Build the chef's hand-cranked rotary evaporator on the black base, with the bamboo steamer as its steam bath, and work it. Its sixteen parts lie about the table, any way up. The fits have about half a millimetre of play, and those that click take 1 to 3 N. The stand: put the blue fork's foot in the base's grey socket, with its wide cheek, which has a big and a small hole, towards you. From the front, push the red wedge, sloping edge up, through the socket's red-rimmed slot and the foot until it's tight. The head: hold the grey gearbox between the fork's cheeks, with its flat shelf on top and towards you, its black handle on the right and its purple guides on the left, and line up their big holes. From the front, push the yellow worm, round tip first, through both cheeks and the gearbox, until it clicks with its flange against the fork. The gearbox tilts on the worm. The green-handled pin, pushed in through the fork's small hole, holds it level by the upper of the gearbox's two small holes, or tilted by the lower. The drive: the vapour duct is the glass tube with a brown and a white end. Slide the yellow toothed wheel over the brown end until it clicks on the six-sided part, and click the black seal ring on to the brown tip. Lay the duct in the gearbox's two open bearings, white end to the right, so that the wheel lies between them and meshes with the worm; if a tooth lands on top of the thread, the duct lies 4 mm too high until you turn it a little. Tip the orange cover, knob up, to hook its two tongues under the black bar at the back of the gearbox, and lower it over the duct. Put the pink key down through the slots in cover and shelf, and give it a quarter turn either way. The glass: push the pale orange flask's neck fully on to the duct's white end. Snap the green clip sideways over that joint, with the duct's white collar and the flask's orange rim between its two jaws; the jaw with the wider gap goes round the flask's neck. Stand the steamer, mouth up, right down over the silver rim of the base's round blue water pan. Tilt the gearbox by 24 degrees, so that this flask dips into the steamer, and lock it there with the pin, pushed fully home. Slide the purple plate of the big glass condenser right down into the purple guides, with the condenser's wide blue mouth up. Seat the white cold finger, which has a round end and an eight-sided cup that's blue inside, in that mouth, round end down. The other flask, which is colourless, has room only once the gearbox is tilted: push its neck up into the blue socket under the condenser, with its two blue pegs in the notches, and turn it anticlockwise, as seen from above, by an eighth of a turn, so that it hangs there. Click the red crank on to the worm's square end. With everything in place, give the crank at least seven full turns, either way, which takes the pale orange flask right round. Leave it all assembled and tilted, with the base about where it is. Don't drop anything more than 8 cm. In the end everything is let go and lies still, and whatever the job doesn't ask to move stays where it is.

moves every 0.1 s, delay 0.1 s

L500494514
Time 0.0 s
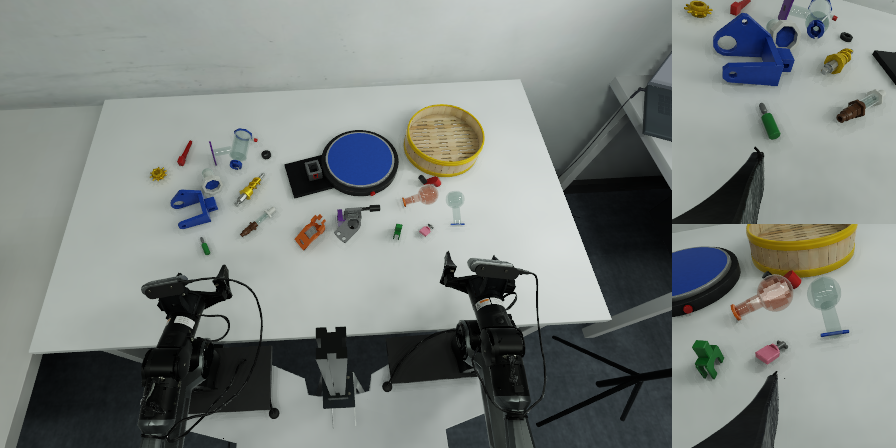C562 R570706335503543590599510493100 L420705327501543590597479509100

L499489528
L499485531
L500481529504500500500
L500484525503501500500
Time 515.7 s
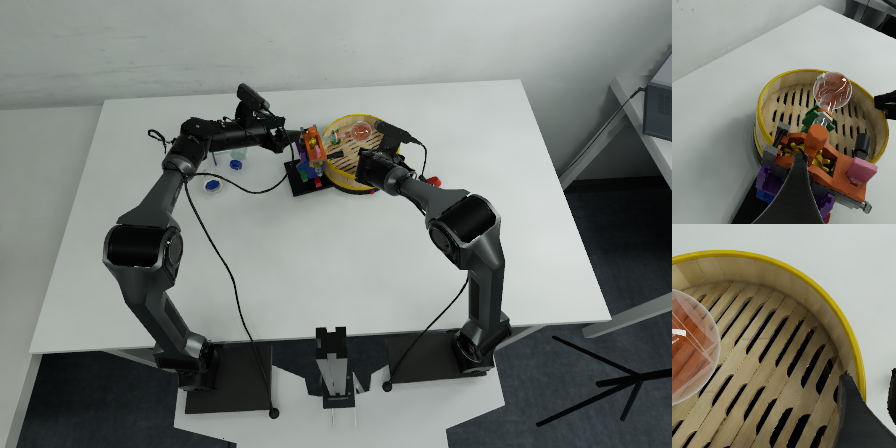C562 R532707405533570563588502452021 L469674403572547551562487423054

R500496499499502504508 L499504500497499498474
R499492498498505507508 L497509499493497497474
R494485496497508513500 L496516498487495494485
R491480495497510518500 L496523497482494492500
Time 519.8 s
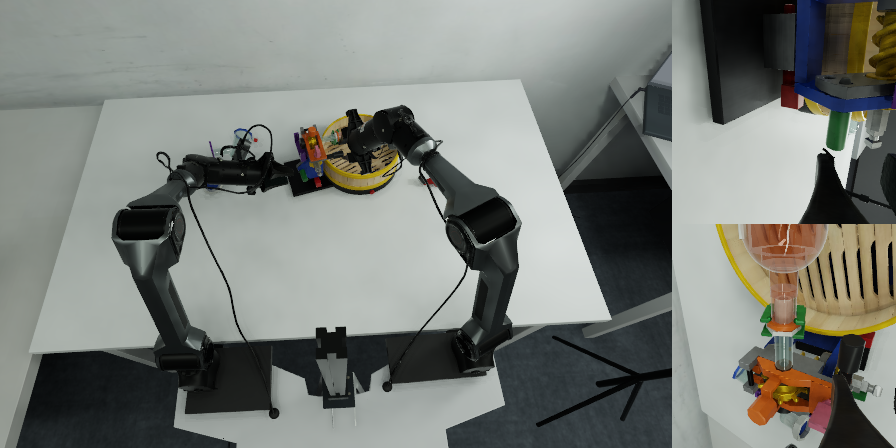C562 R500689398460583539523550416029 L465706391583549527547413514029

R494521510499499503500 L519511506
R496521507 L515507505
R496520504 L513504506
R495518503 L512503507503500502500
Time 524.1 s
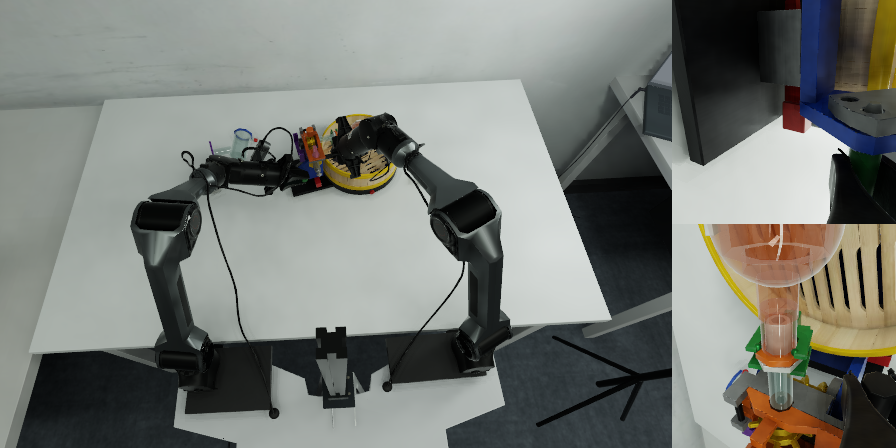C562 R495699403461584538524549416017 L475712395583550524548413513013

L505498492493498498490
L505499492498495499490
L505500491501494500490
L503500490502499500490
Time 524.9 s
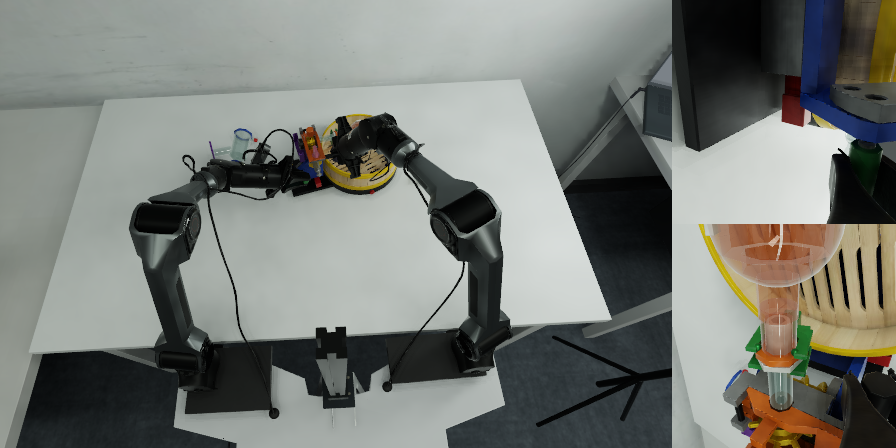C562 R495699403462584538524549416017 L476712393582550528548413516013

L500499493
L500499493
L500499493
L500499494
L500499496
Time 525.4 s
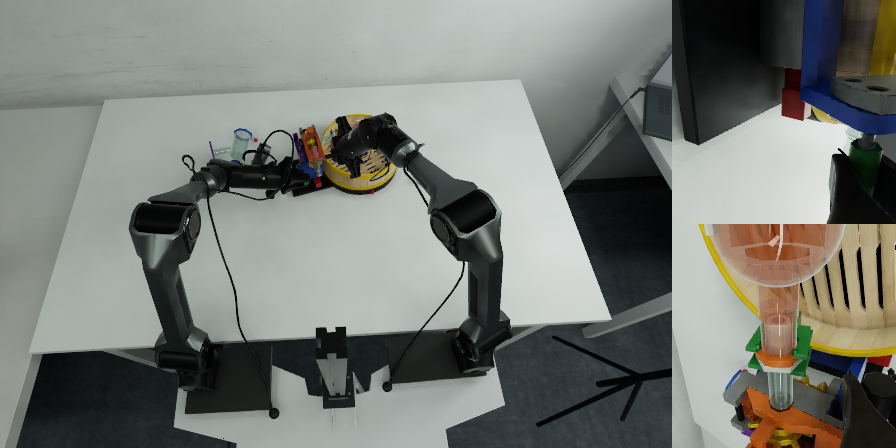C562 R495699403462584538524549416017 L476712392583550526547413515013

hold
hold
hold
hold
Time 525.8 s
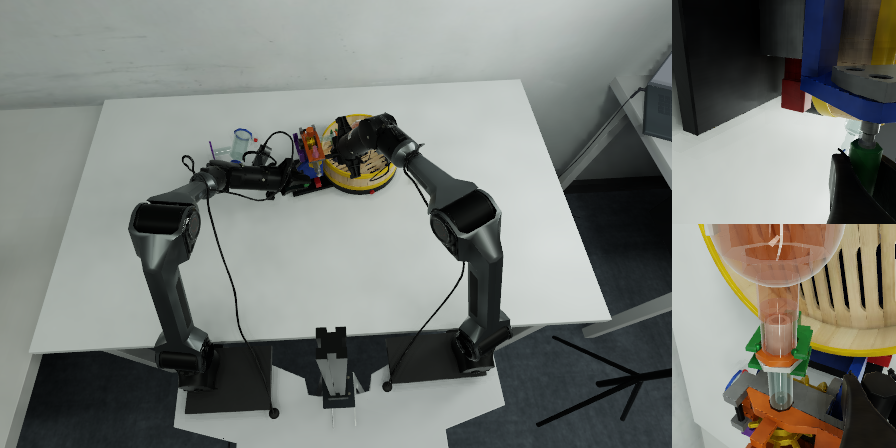C562 R495699403462584538524549416017 L476712391583550525547413515013

L499499502
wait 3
R501502502499500505490
R502504503498500511490
R502507502496500517490
R502509501496500519490
R501506501497500515490
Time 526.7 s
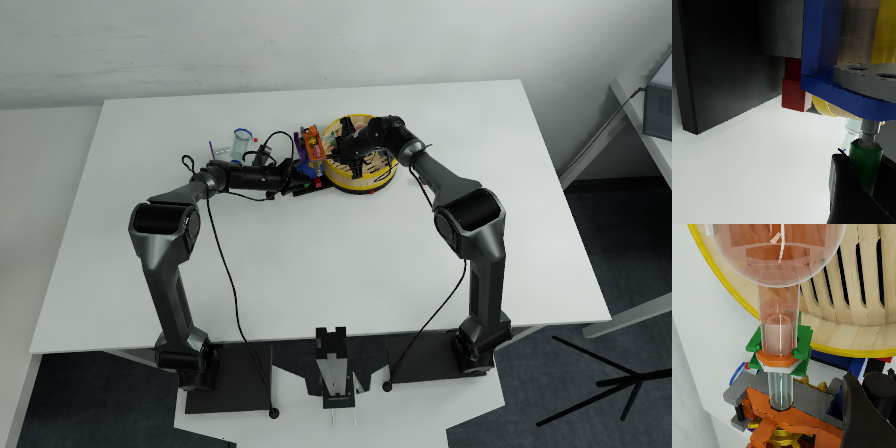C562 R495701403450579534517548414017 L476712391583550525547413515013

R501506501497500513490
R500506500497500514490
R500507501497500515490
R500507500497500514490
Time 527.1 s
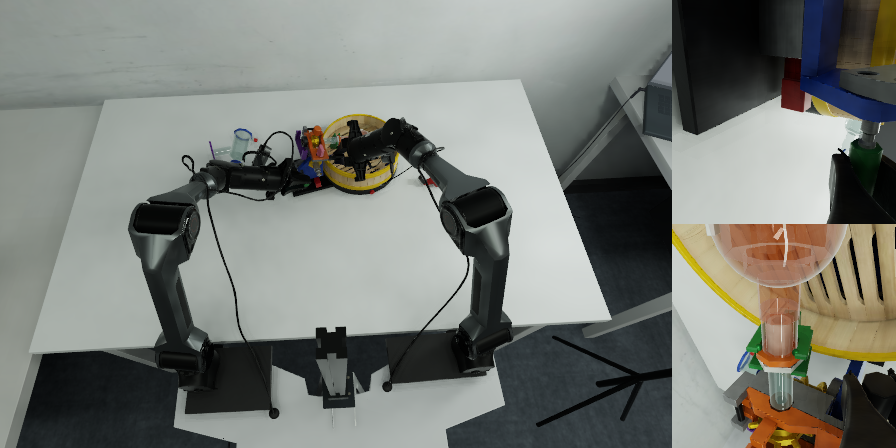C562 R496703403439573531510546412017 L476712391583550525547413515013

R499506500497499514490
R499504500498499509490
R499502500499500506490
hold
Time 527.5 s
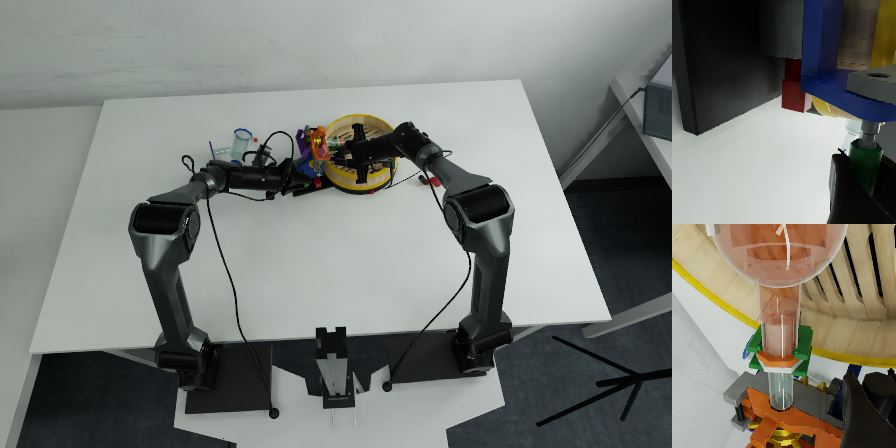C562 R495705403432567529506545411017 L476712391583550525547413515013

hold
hold
hold
hold
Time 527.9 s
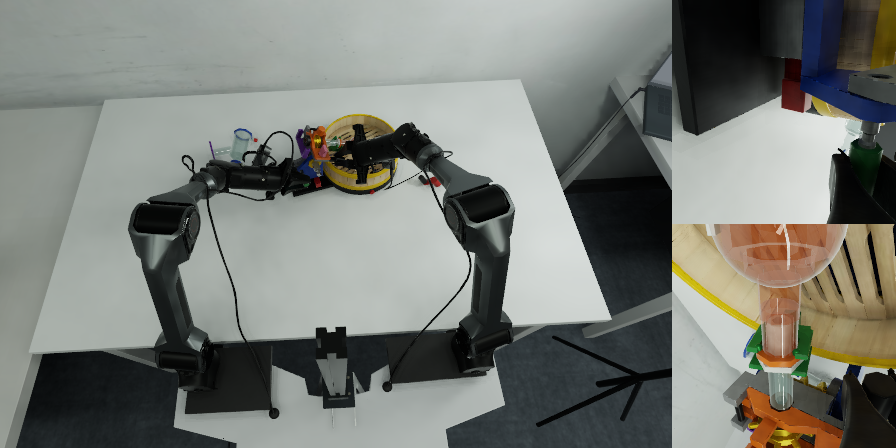C562 R495705403431566529505545411017 L476712391583550525547413515013

hold
hold
hold
hold
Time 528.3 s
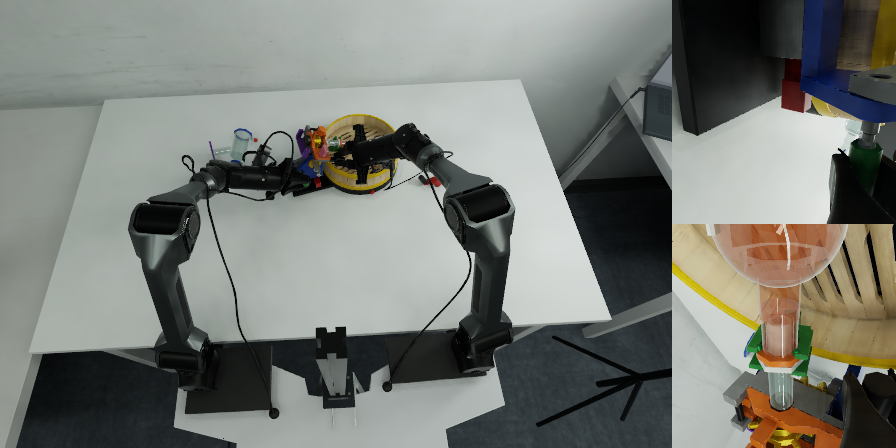C562 R495705403430566529504544411017 L476712391583550525547413515013

L499500502
L498500504
L498500505
L499500506
L499500506
L499500506
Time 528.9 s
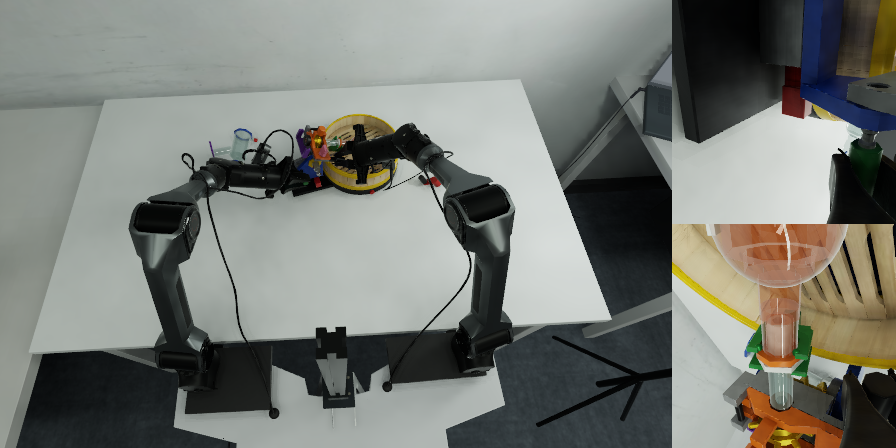C562 R495705403430566529504544411017 L475712393583550525548414515013

L499500503
hold
hold
hold
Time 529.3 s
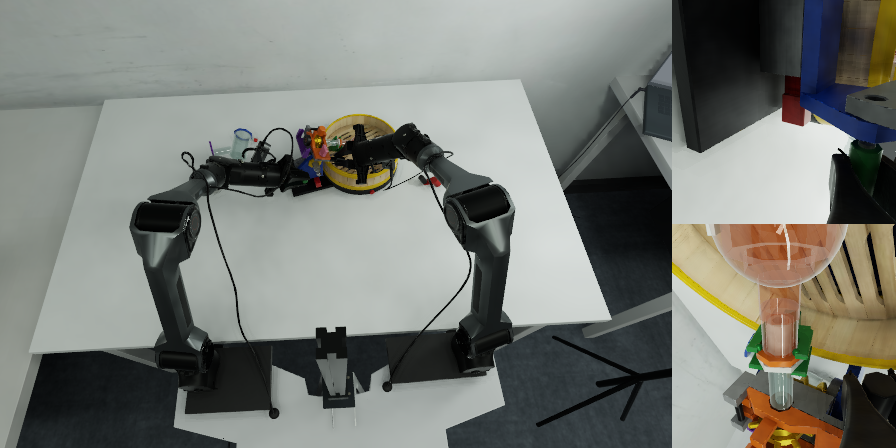C562 R495705403430566529504544411017 L475712393583550525548414515013

L500500501500502499490
L499500502499503499490
L499500502
L500500502
L499500503500500500490
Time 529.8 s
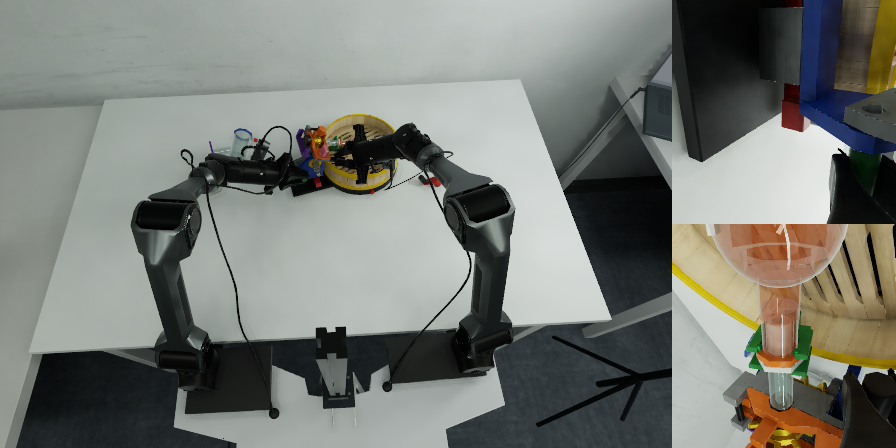C562 R495705403430566529504544411017 L475712395583550524548413514013

L497499505501498500490
L498500504
L498500504
L500500502500500500490
L502500500
L503500499500501500490
L503500499
L502500499
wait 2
R500499500500500500514 L501500500500500500514
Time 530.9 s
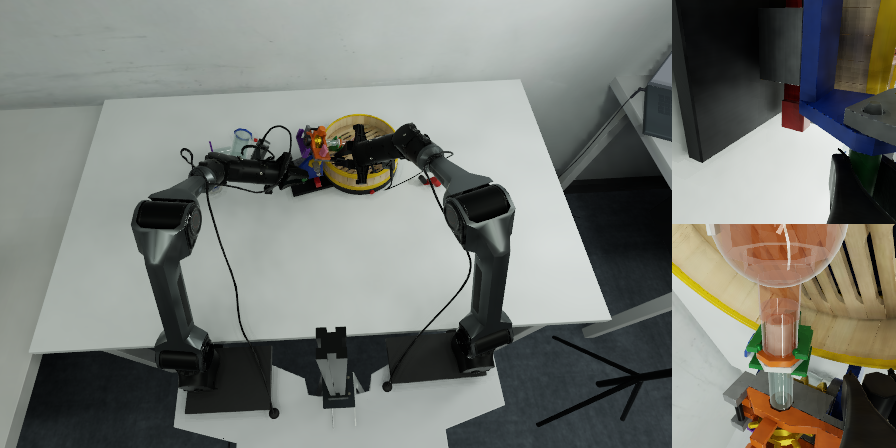C562 R495705403430566529504544411017 L475712395584550523548413514013

R500499500500500500512 L501500500500500500513
R500500500500500500508 L501500500500500500511
R501503499 L501502499
R501504498 L501502499
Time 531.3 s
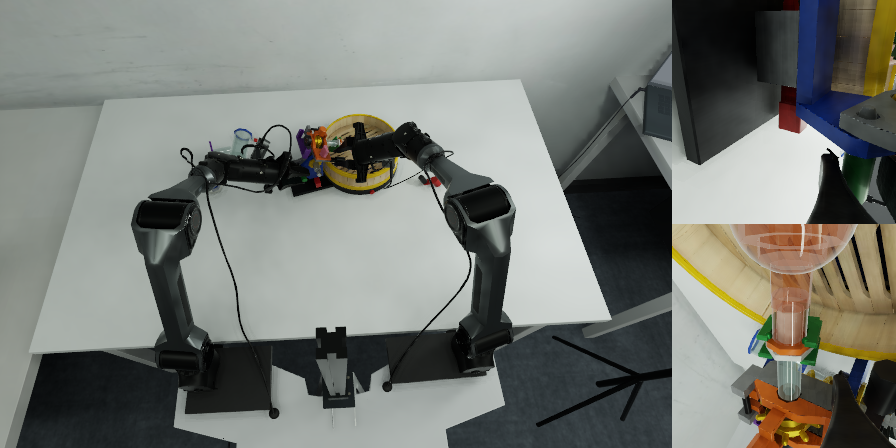C562 R495704404430565530504546411028 L475711395584550523548413514025

R501505498 L501501499
R504501497 L495499498
R507498495 L489497498
R510495494 L486494497
R512494494 L485493495
R512495494 L487493494
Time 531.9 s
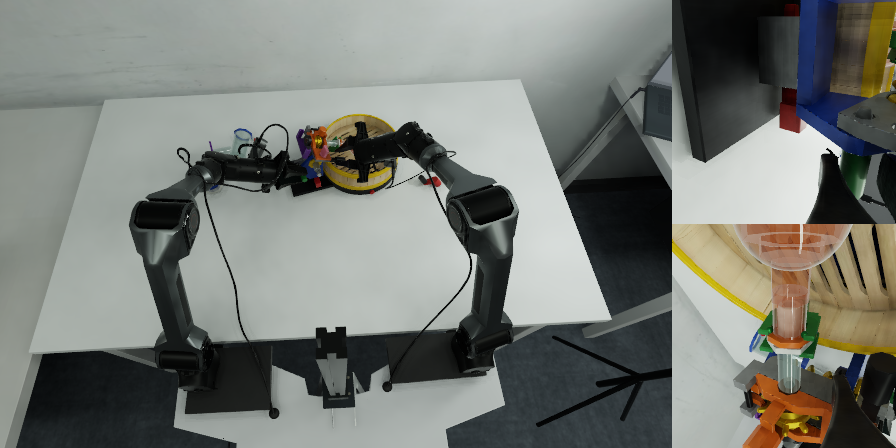C562 R497702403430565531503546411028 L472710395584549524547413514025

R510496494 L490494493
R509497494 L491495493
R509498494 L491496493
R510499494 L490496493
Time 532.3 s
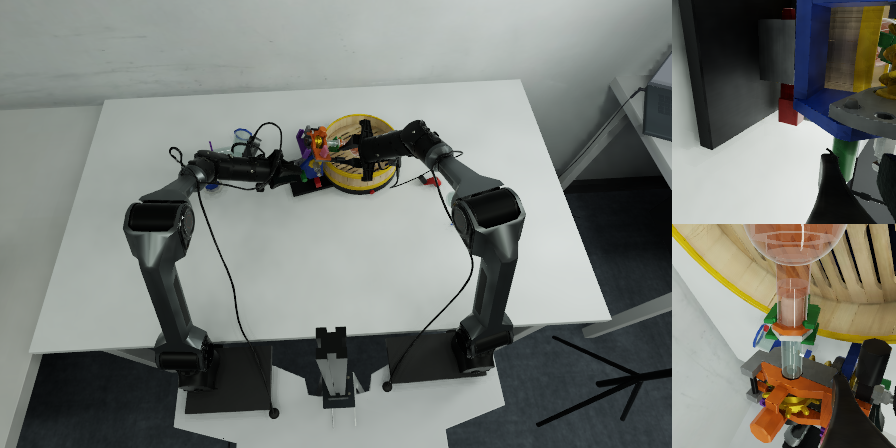C562 R499699402430564531503546411028 L469708394584549524547413514025

R508500495 L492496494
R506502496 L495498494
R504503497 L497499495
R504504497 L498500495
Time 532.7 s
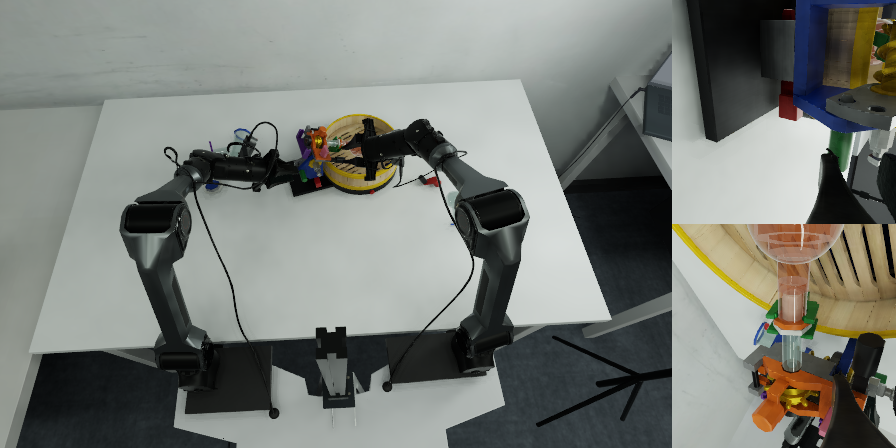C562 R500698401430564531503546411028 L468707394584549524547413514025

R504504497 L498500496
R504504497 L498500496
R503504498 L499500497
R502502499 L499500498
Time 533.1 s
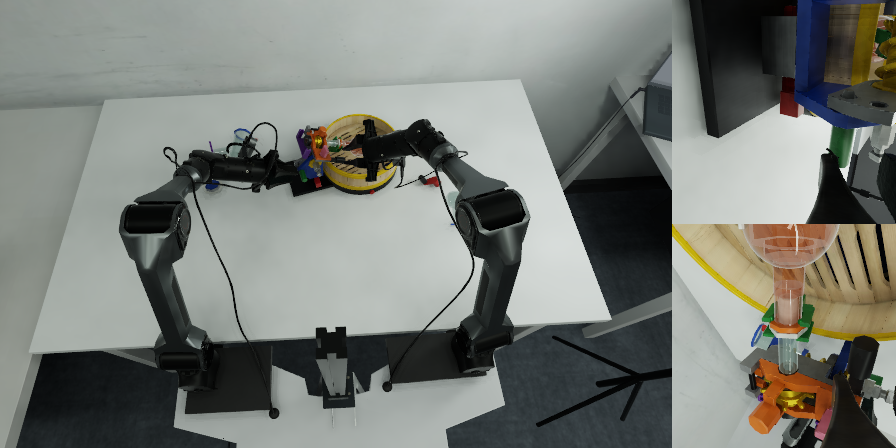C562 R501699401430565530504546411028 L467707393584550523548413514025

hold
hold
hold
hold
R501500501503497499500 L500489501501502504524
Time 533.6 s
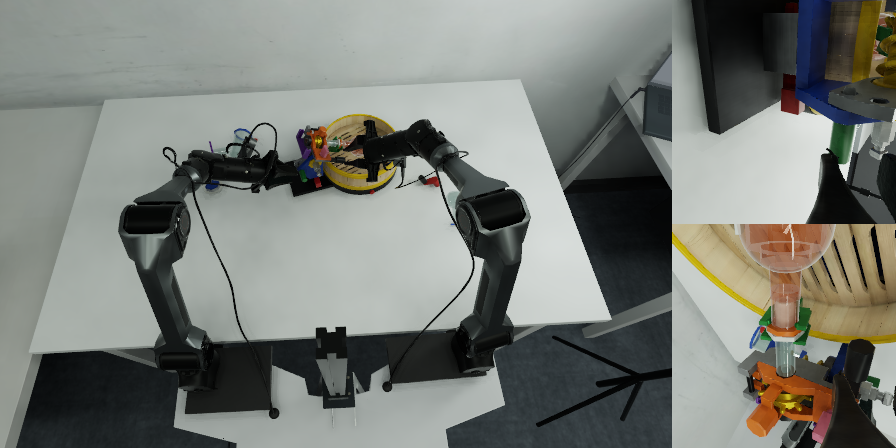C562 R502699401430565530504545411028 L467707393584550523548413514025

R502500502506494498500 L500477502503505507524
R502499502510491497500 L495465505504506512513
R501499503513489496500 L491458507506506515500
R500499503511490497500 L491465505505505515500
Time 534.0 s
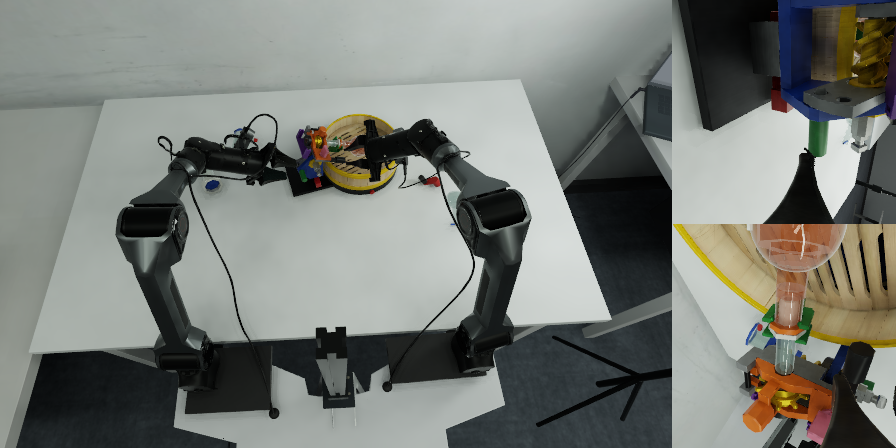C562 R503698401430565530512552416028 L464698395579558520557419509048

R500499504513489496500 L487481506504503518500
R500499504514487496500 L483496507503502520500
R500499505516486495500 L478514510503501523500
R500500505517485495500 L475526512503501524500
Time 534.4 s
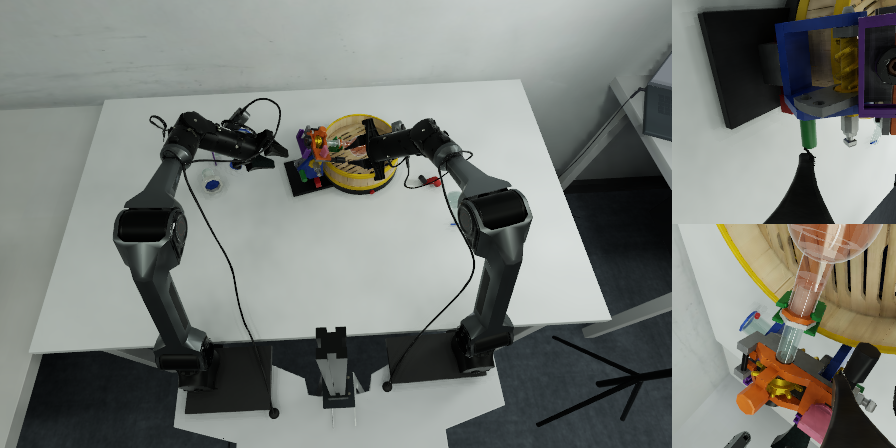C562 R503698401429564530524562425028 L459694396568571520571430505048

R500501505512489497500 L483523511502501517500
R500500506513489497500 L482526513503501517500
R500500507514489496500 L479528516504501519500
R499500506511491497500 L484521515504501515500
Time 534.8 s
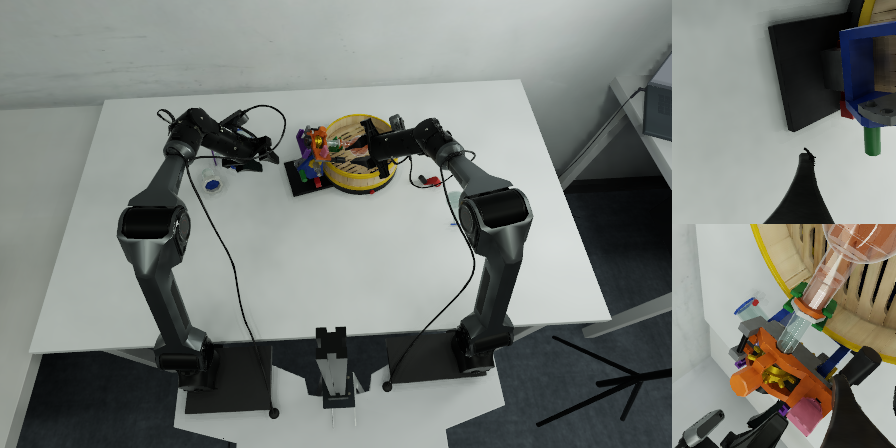C562 R504697402427562530537572441028 L451702397549585518586449503048

R499500506512490497500 L481521517505501516500
R500500506514489496500 L477521519506501518500
R500499507517487495500 L472522523507502521500
R501499507518486495500 L470522524507502523500
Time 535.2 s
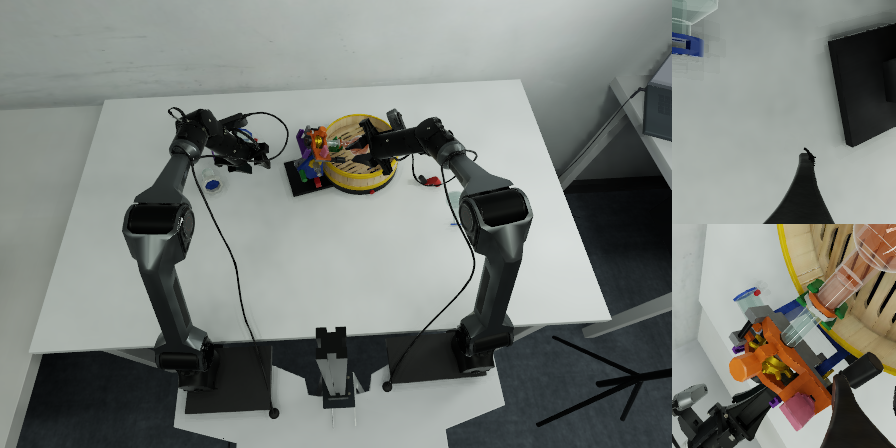C562 R504697403427561530545577454028 L444708400535592519594465500048

R500499507519486495500 L471518524507502522500
R501499507519486495500 L473515524508503521500
R501499507519487495500 L476511524508503519500
R501499507519487495500 L479508523508503517500
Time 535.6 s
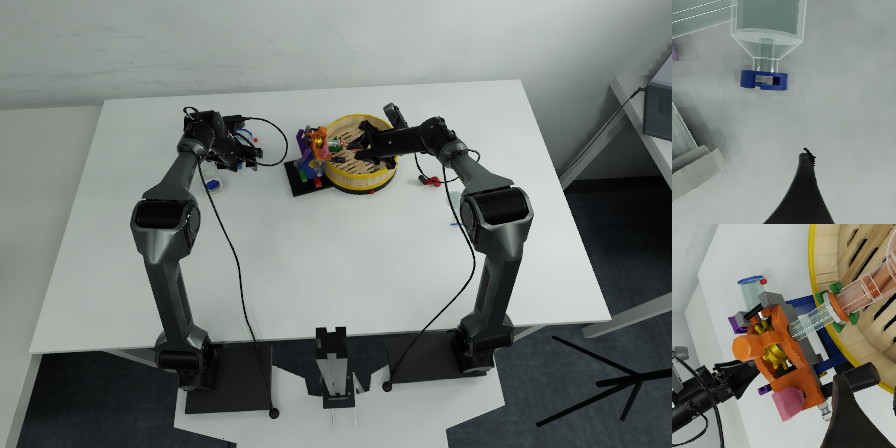C562 R505696404425559530556581481028 L431715405510597522600491495048

R500499507519487495500 L483505522508503515500
R501499507518487495500 L486504521507503513500
R501499507518487495500 L489502520507503511500
R501498508519487496500 L490501518506503510500
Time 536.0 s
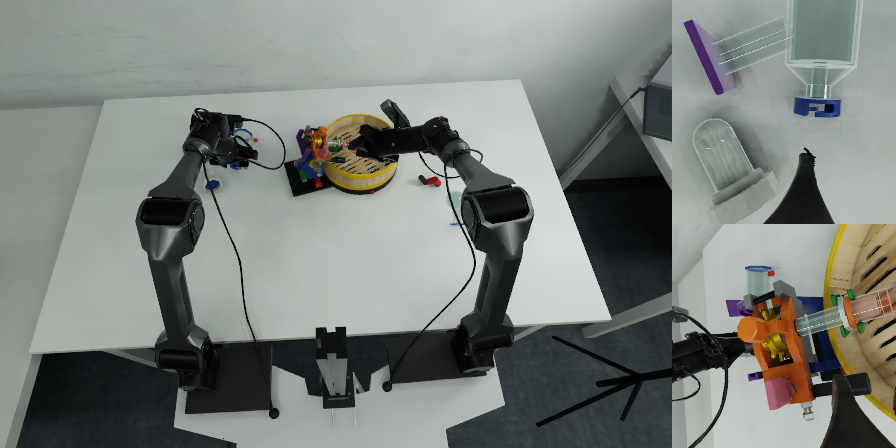C562 R506696405424557531561579503028 L425717409497597525600505493048

R501498507519488496500 L496500515505502506500
R501498507519488496500 L501500512505501503500
R501498507519488495500 L505500509504501501500
R501499507519488495500 L506500508504501500500
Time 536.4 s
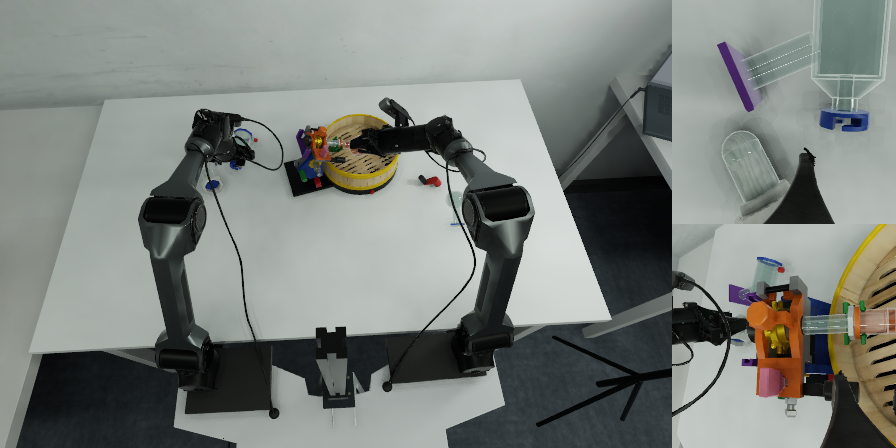C562 R507695407422554531562572530028 L422717411490596527599512492048

R501499507519489495500 L506500507503501500500
R501498507518489495500 L505501507503501500500
R501498507518489496500 L504501505
R501498507518490496500 L503501504
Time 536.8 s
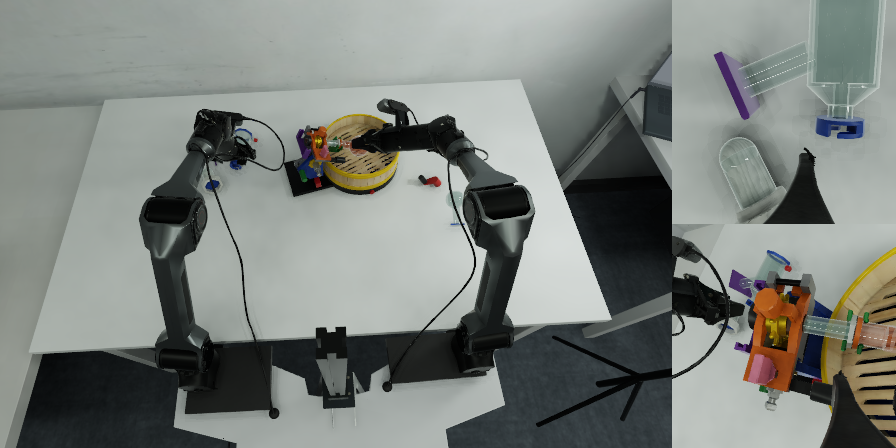C562 R508695408421552532561563549028 L423717412490595529599512492048

R501498507518490496500 L501500502
R501498507518490496500
R501498507518490496500
R501498507518491496500
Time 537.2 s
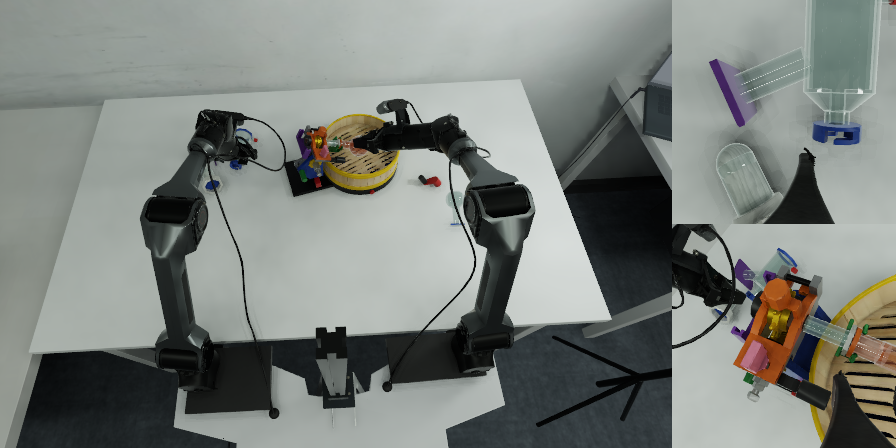C562 R509694409419550533556547568028 L424717412490595530599513491048

R501498507518491496500
R501498507517491496500
R502498506517492496500
R502497506517492496500
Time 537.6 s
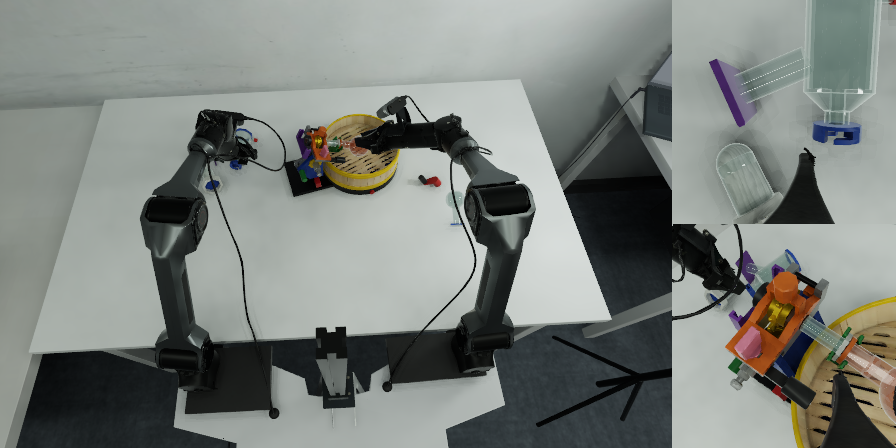C562 R510693410419547534551530581028 L424717412490595530599513491048

R500498505511494498500
R499500504506497499500
R498501503
R498501503
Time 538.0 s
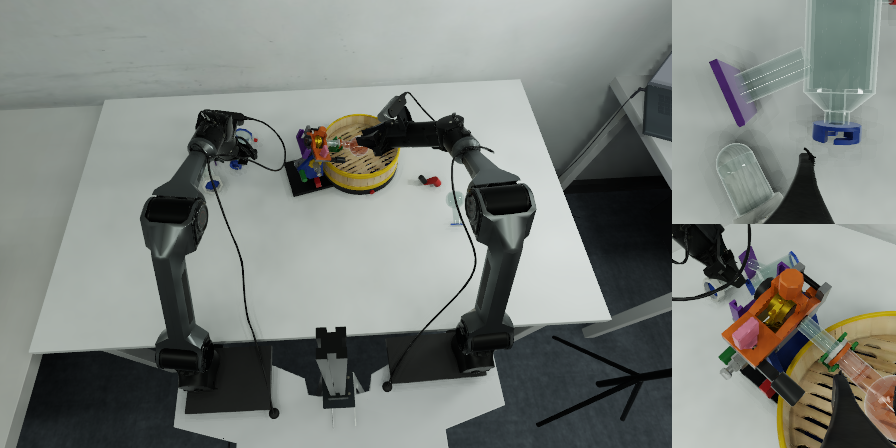C562 R510693411418546534547521585028 L424717412490595530599513491048

R498501503
R498501503
R498501503
R499500503
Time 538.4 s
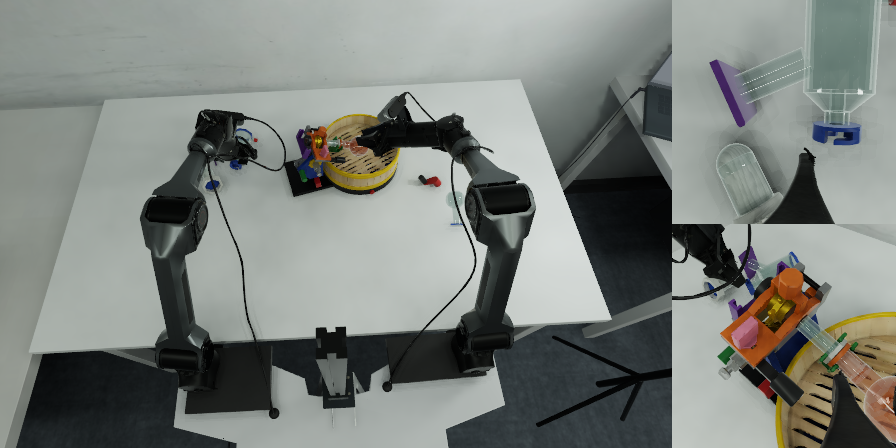C562 R510693411418546534547521586028 L424717412490595530599513491048

hold
hold
hold
hold
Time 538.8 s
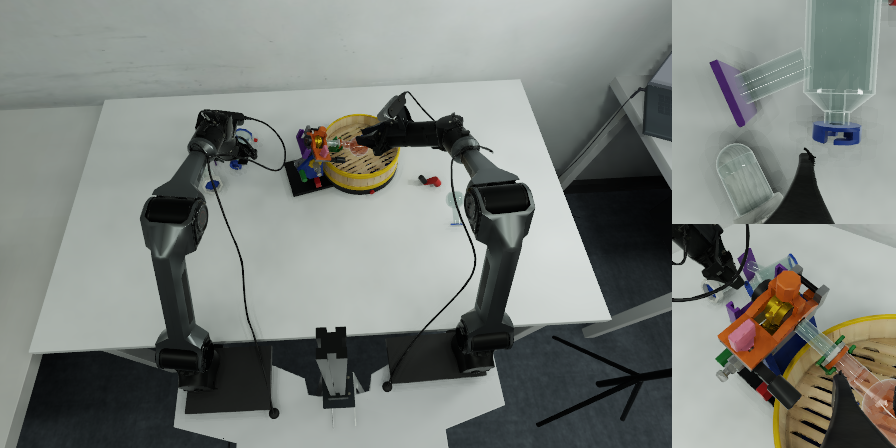C562 R510693412418545534547521586028 L424717412490595530599513491048

hold
L498509504
L496517507
L495521508
L495515505
L495512505
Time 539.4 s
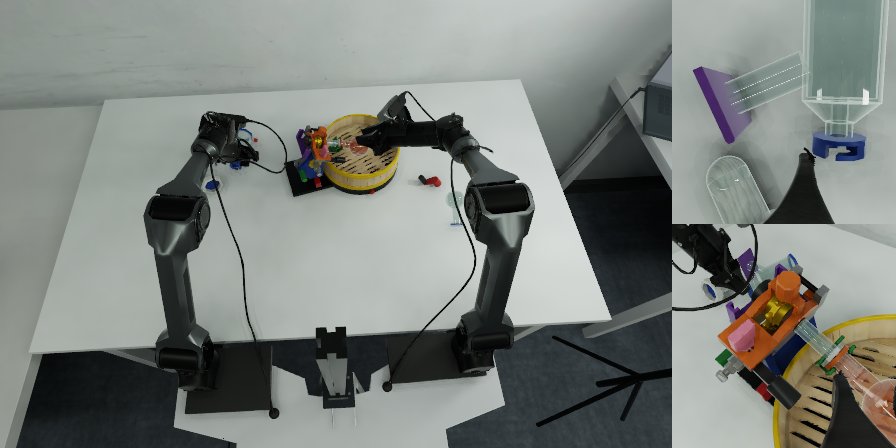C562 R510693412418545534547521586028 L424723414491595530599513491048

L495510505
L495511505
L495510504
L495509504
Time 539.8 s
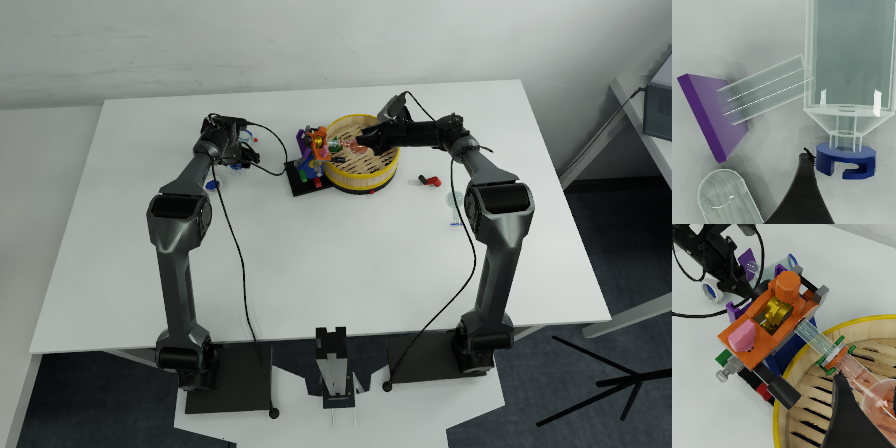C562 R510693412418545534547521586028 L423726415491595530599512491048

L496506503
L496506503
L496507503
L496506503
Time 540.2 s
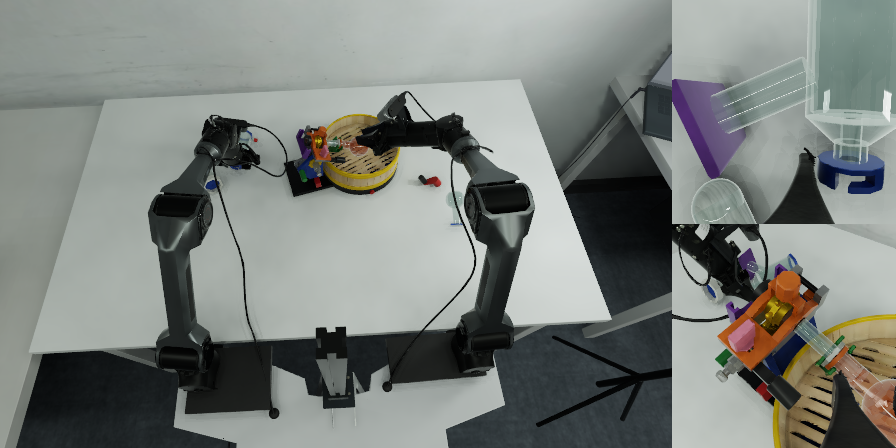C562 R510693412418545534547521586028 L423728416491595530599512491048

L496504502
L495502501
L496500501
L496500501
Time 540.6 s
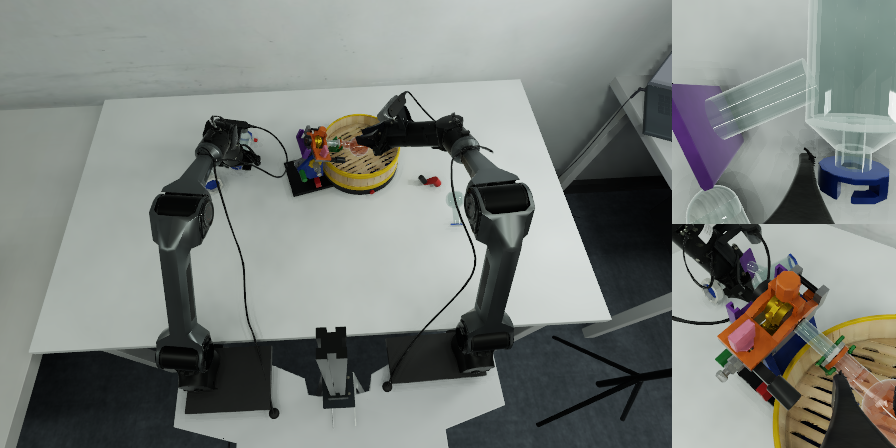C562 R510693412418545534547521586028 L423729416491595530599512491048

L496500500
L496500500
L498501500
hold
hold
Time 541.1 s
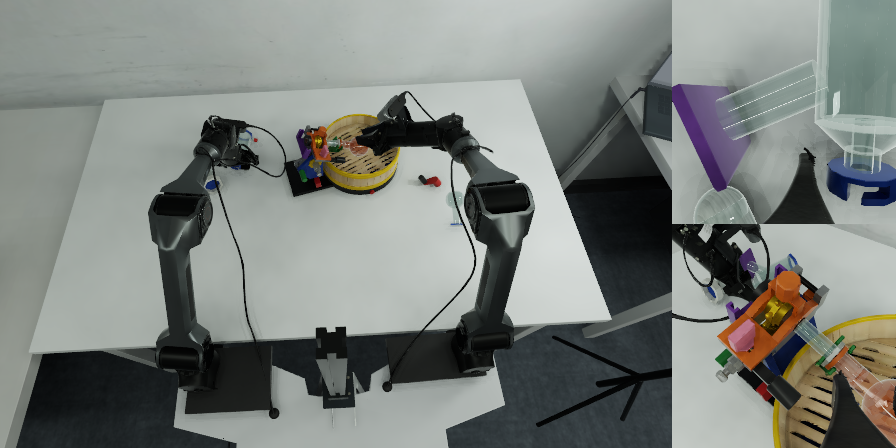C562 R510693412418545534547521586028 L422729417491595530599512492048

hold
L500501499500500500471
L500501499500500500471
L500501499499500500483
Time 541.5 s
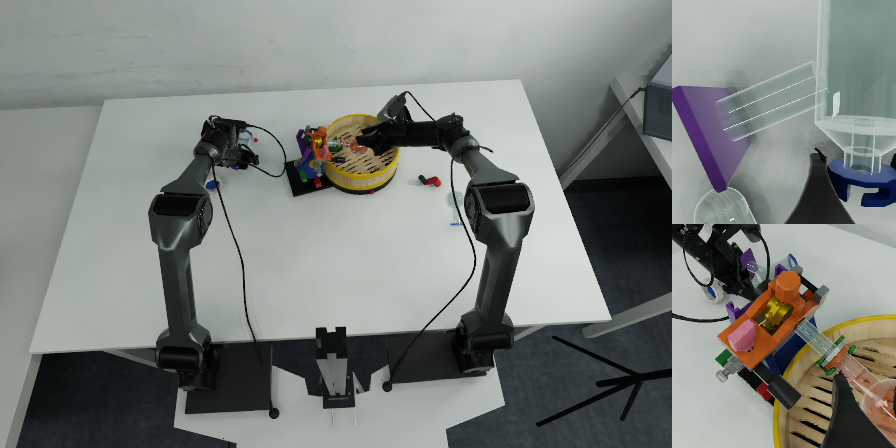C562 R510693412418545534547521586028 L422729417491595530599512491034

L500500499499500500487
L500500499499500500487
L500500499499500500487
L500496499
L500491499
L500482499
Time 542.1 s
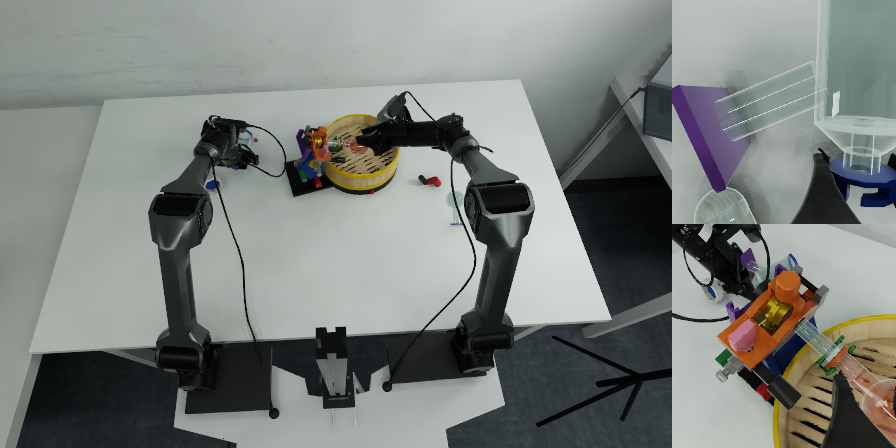C562 R510693412418545534547521586028 L422729417491595530599513491034

L500473500
L501476502
L501479504504500499490
L501483505505500499490
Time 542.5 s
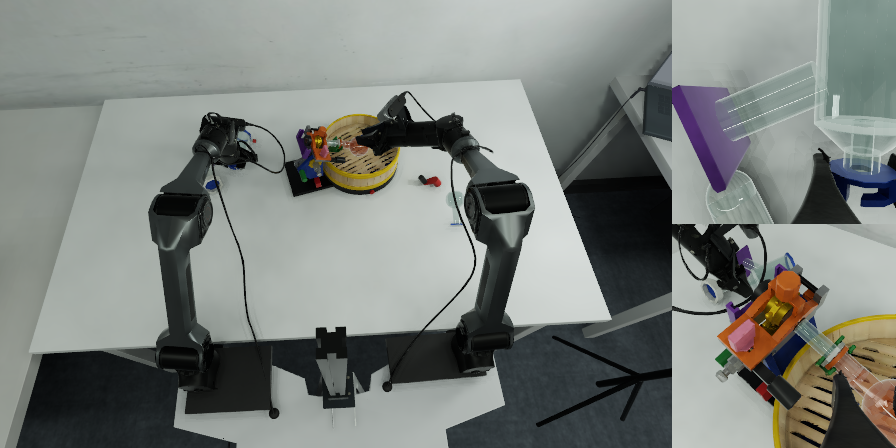C562 R510693412418545534547521586028 L422726415490596526599513490034

L501484505504500499490
L502485506505499499490
L502486507505499499490
L501487506504500499490
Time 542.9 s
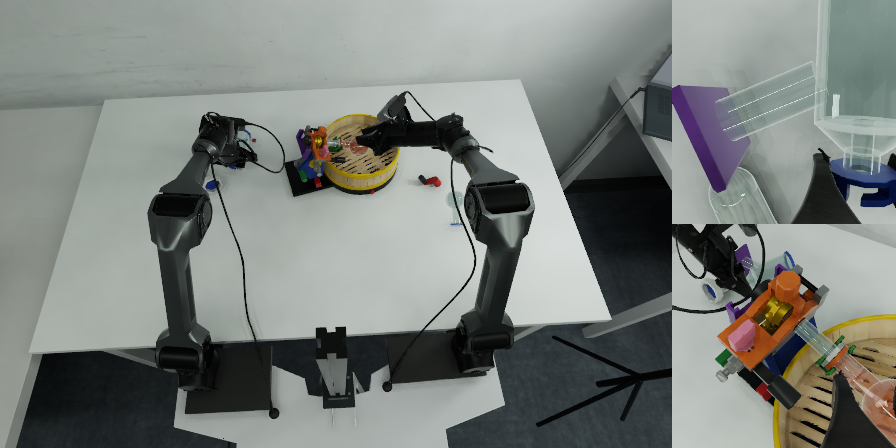C562 R510693412418545534547521586028 L422725415490596527599513490034

L502491505503500499490
L501494504
L501497503
hold
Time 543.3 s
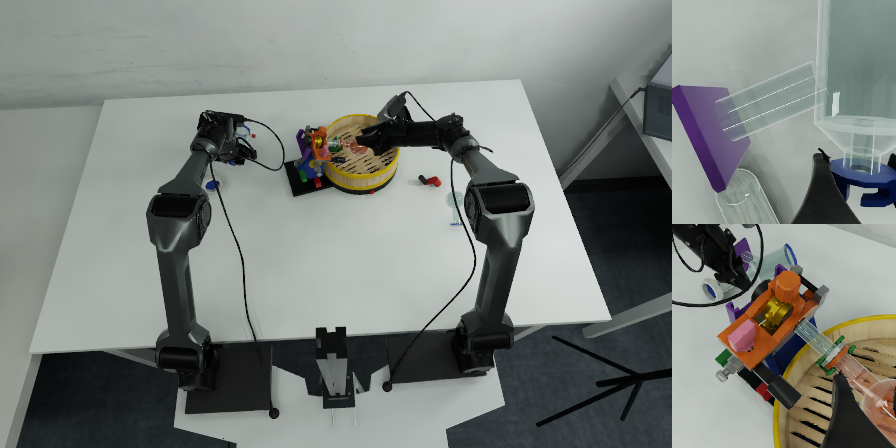C562 R510693412418545534547521586028 L422722416490595529599513491034

hold
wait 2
R494494489500497501509 L498496502503503502490
R489489479501495501509 L496491504506506504490
R486483467502493502505 L494486505508509506490
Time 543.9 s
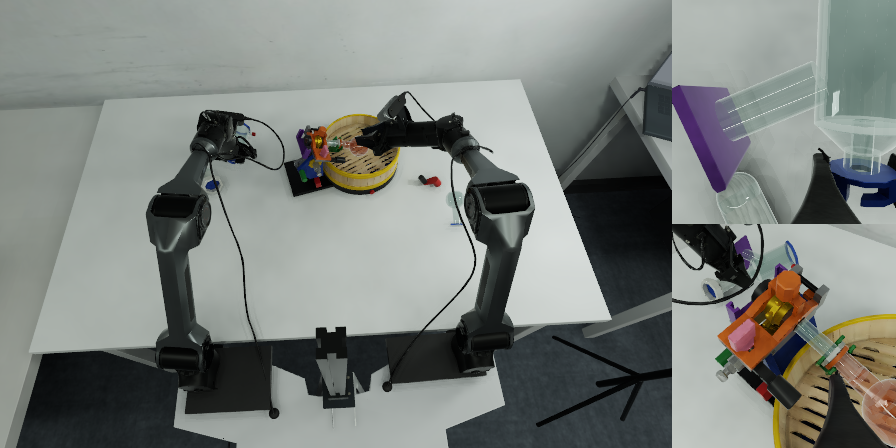C562 R510693411418546534547521586036 L422721417491594532599513490034

R484477459503490503500 L492483504509510508490
R484475458503490503500 L491483504509511508490
R485476457503490503500 L492484503509511509490
R486478456503490503500 L493484503509512509490
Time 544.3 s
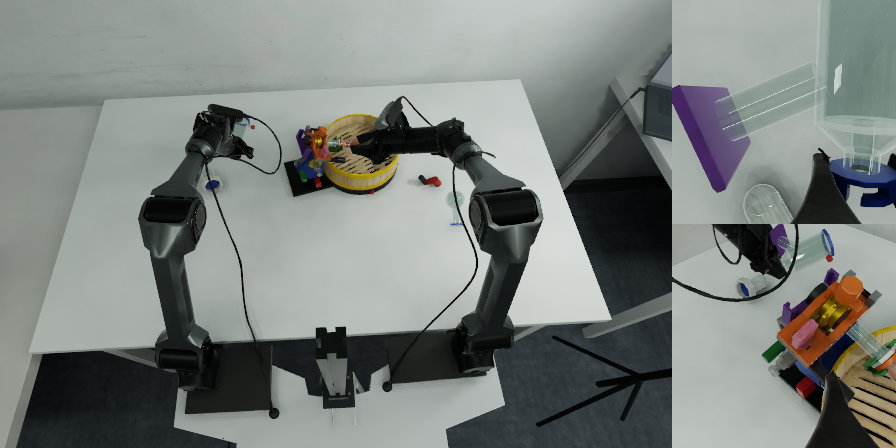C562 R506686399414543527539520590036 L420715419488589543596522480034

R486479456503490504500 L494484502509511509490
R487480455504490504500 L495483502509512509490
R488480454504490504500 L495482501510513510490
R490482459503491504500 L496484501509512509490
